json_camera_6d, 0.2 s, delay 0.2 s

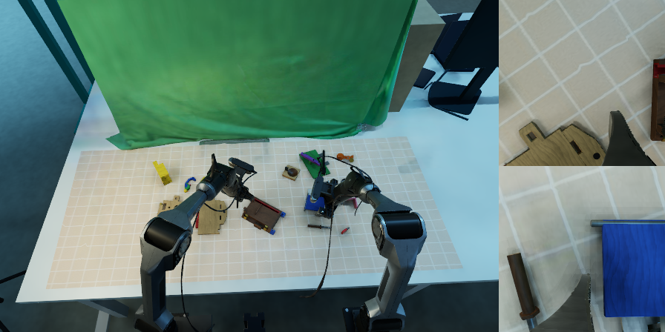R 257 138 1115, -31 39 87, 28 -83 48, 75. L -40 98 1080, 16 34 93, 85 42 -30, 34. Camera 1027, -2 -56 -83
{"right": {"position": [0.257, 0.138, 1.115], "rotation": [-0.908, -0.393, -0.146, 0.283, -0.831, 0.478], "gripper": 0.075}, "left": {"position": [-0.040, 0.098, 1.080], "rotation": [0.494, -0.842, 0.217, 0.854, 0.423, -0.304], "gripper": 0.034}}

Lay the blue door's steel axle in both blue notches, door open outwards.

{"right": {"position": [0.257, 0.138, 1.115], "rotation": [-0.908, -0.392, -0.146, 0.282, -0.832, 0.478], "gripper": 0.020}, "left": {"position": [-0.040, 0.098, 1.080], "rotation": [0.495, -0.842, 0.215, 0.853, 0.424, -0.304], "gripper": 0.033}}
